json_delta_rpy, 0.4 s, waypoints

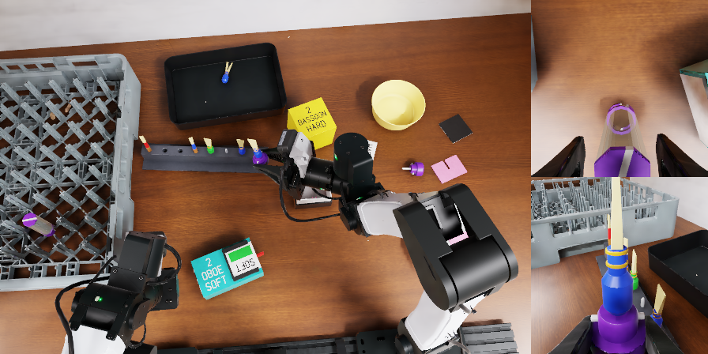R 359 -1 128, 40 89 -20, 91 -41 0, 29. L 150 212 75, 28 -1 -96, -1 -100 0, 43. Camera 21 11 915, 36 -2 -93, -8 -100 -1

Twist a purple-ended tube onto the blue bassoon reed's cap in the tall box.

{"right": {"position": {"x": -0.1, "y": 0.0, "z": -0.1}, "rotation": {"roll": 0.0, "pitch": -0.1, "yaw": -0.1}, "grip": 0.00}, "left": {"position": {"x": -0.9, "y": -0.9, "z": -4.3}, "rotation": {"roll": -0.2, "pitch": 0.7, "yaw": -0.1}}}
